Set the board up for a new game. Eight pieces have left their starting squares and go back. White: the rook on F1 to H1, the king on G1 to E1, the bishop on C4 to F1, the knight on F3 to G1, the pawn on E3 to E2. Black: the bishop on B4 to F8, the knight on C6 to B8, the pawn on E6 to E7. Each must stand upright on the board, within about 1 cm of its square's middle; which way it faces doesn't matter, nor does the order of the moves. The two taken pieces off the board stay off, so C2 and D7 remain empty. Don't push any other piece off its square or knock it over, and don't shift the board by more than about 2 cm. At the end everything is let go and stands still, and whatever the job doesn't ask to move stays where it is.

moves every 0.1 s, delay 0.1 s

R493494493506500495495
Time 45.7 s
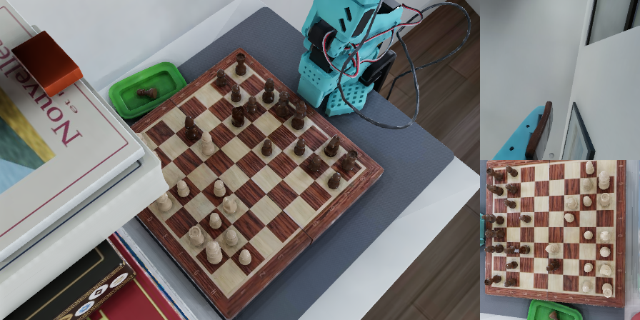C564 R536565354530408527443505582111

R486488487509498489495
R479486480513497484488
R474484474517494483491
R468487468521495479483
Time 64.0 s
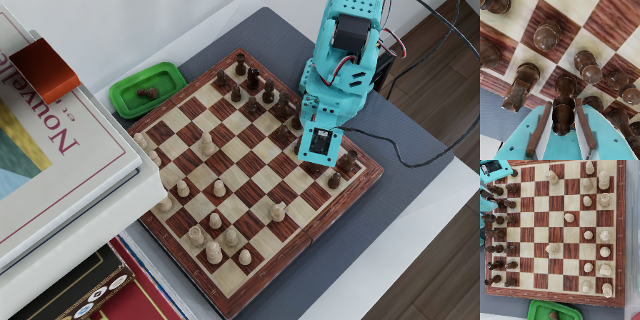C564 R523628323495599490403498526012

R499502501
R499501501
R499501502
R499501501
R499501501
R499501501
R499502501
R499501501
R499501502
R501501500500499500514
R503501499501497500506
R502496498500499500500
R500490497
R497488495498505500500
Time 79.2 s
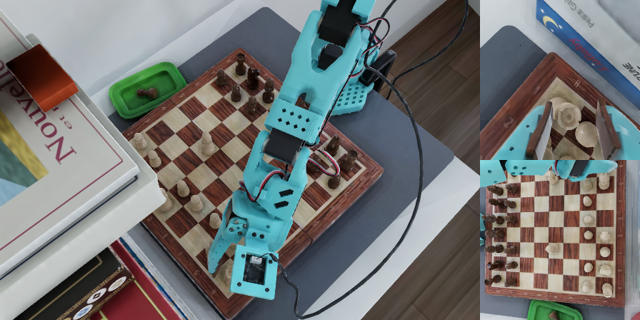C564 R496628275471575440404476516025

R496471510497505499491
R490468522496511498494
R488477537493517496500
R486490550491522495500
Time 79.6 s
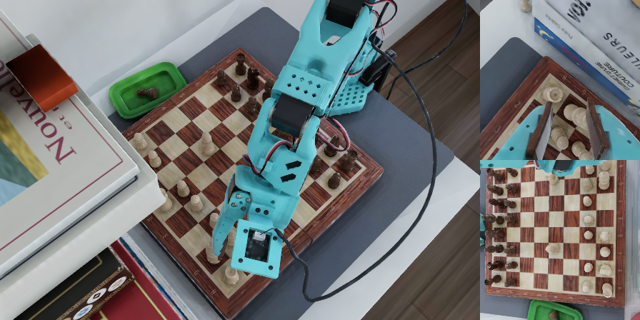C564 R496617280468573439405478523018

R487497558489526495500
R487497561487530496500
R489500559488531496500
R490500555489531497500
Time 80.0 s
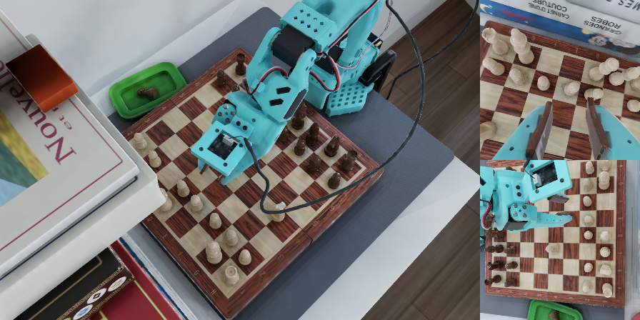C564 R490616304450567445421490560018

R492502541492524498500
R494504528494517500500
R497511514497509499500
R500517505499503498500
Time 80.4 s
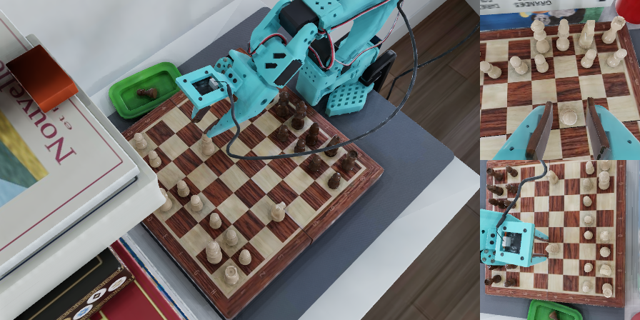C564 R487619319437564456442499581018

R500510502
R500503502
hold
hold
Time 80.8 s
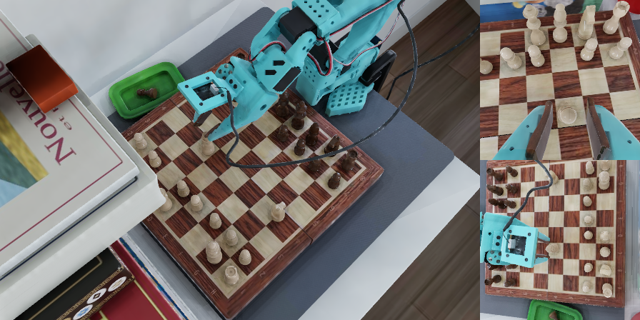C564 R487621319437564456442499581018

R499505502499502500500
R499510503499503500500
R500514503
R500514502
R500511502
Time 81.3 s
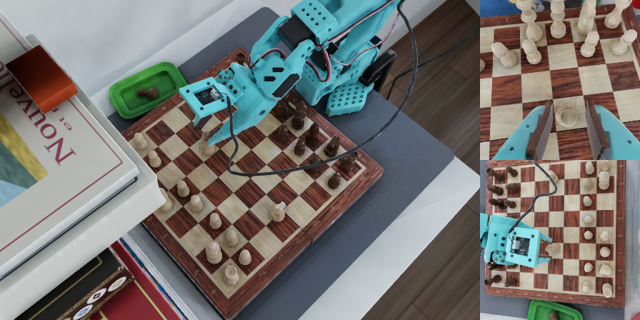C564 R487625319436563456443499582018

R500507502
R500502501500501499482
R500500501500501500482
R499500501499501500489
